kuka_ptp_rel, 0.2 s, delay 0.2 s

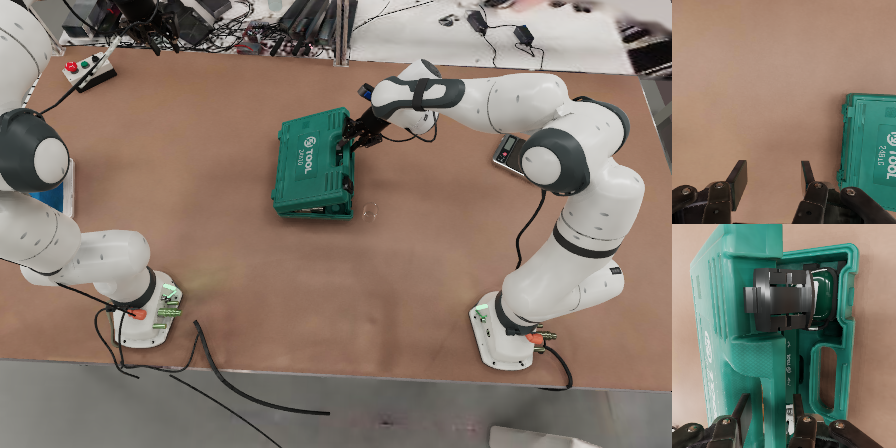R joints 15 24 25 -113 39 144 2, 471 -40 160, -13 56 -82, 3 -82 -57, 37. L joints 9 -5 -14 -103 -9 100 -5, 543 442 431, 4 -15 -99, 5 -99 16, 49. Camera -257 -22 1172, 41 0 -91, 5 -100 2

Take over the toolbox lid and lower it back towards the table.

R: PTP_REL {A1 2.52, A2 0.47, A3 -0.36, A4 4.81, A5 -2.81, A6 -2.10, A7 5.47}
R: GRIP(30.5)
L: PTP_REL {A1 -2.17, A2 -5.15, A3 -0.81, A4 -8.16, A5 -6.24, A6 5.61, A7 0.30}
L: GRIP(50.3)
